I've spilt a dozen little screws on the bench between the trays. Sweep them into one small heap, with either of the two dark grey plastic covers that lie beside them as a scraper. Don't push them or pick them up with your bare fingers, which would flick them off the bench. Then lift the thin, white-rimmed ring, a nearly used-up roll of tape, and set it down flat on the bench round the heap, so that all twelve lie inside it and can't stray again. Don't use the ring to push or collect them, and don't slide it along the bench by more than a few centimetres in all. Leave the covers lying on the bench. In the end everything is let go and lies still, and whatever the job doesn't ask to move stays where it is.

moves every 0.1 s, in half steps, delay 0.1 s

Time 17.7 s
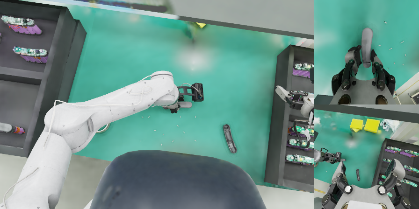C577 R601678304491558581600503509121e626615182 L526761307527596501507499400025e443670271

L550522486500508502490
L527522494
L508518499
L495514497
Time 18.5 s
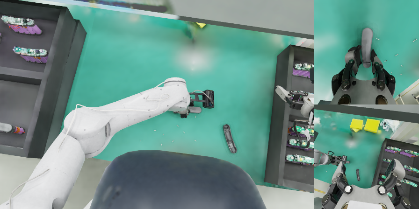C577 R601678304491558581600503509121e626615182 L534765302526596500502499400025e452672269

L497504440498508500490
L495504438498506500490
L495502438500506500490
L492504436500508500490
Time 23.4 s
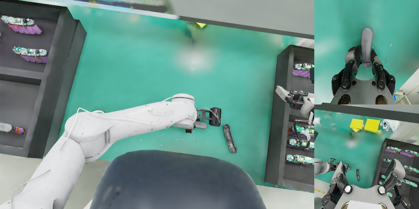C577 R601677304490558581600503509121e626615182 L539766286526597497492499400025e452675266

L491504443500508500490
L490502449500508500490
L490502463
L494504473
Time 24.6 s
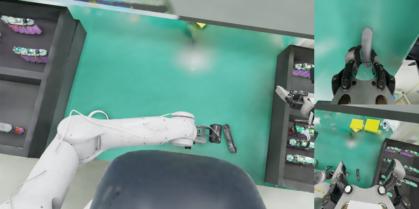C577 R601677304490558581600503509121e626615182 L538762271525597498494500400025e446678264

L523476468498462498490
L525474468498462498490
L525476468500462498490
L525476468500462498490
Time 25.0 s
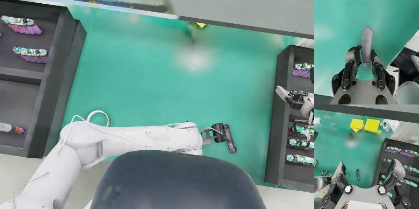C577 R601677304490558581600503509121e626615182 L542758267525597506523500403025e448681260

L525476468498462498490
L526474470498462498490
L517484481500478498490e516500498
L509492491e505494505
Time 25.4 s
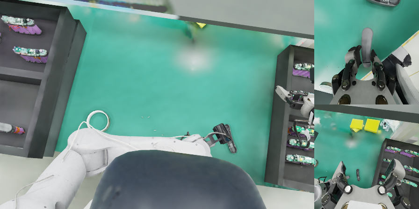C577 R601677304490558581600503509121e626615182 L546754262523597512548499412025e451684256

hold
hold
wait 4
L502512498500484500490
L503524495500468500490
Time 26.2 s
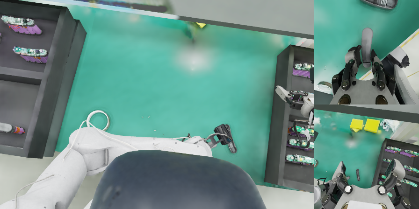C577 R601677304490558581600503509121e626615182 L547754262523597513551500414025e452683256

L504530489498462500490
L504530489498462498490
L507528493500460498490
L505526491498460500490
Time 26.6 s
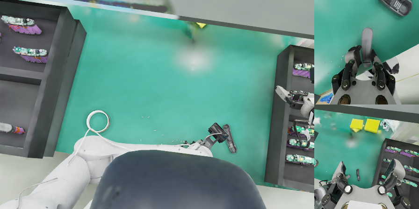C577 R601677304490558581600503509121e626615182 L547759261519596519572500430025e455687250

L507522491498460500490
L507520493500460498490e524524434
L505518493498478498490e515522437
L502518488494492499490
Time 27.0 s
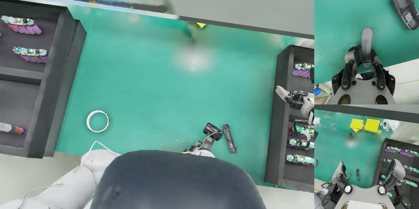C577 R601677304490558581600503509121e626615182 L547764261513596524587500451025e459690241

L496512501498496500490
L493508507500496500490
L480504515500492500490e486514474
L467502521500490500490e477518469
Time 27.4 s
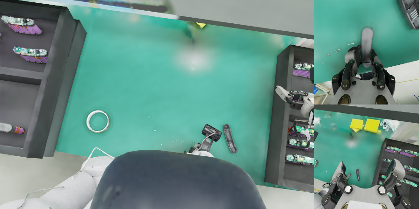C577 R601677304490558581600503509121e626615182 L546766261513596524588500453025e459692237

L451504522496484499490
L441502527498482498490
L434502532498482500490
L432502531498484502490e457516470
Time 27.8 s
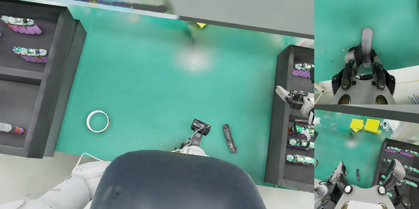C577 R601677304490558581600503509121e626615182 L537766265511596524592499462025e452695233

L432502531500482500490e459516460
L432504521498480498490
L431502523498482500490
L429502525500482502490e462508463
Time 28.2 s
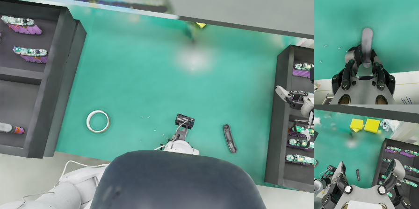C577 R601677304490558581600503509121e626615182 L524766271509597525596499472025e443697229

L429502523500482500490e466510451
L429504513498480498490
L425504515498482500490
L426502517500482502490
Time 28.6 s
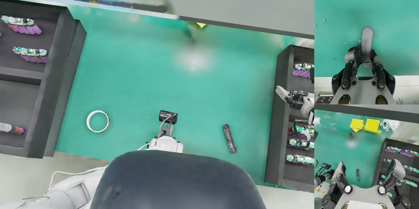C577 R601677304490558581600503509121e626615182 L511766275506596526599499483025e436699222

L435502514500484500490e484502448
L445502508498488500490e497504438
L460504500496488501490
L470504503498490500490
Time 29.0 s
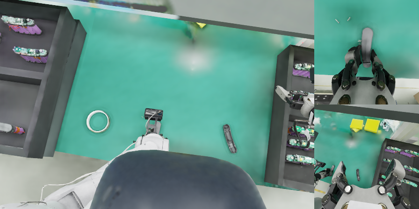C577 R601677304490558581600503509121e626615182 L499766277503596526600499491025e432699215

L480502503e513500464
L484502502e522500458
L493498497
L500492498
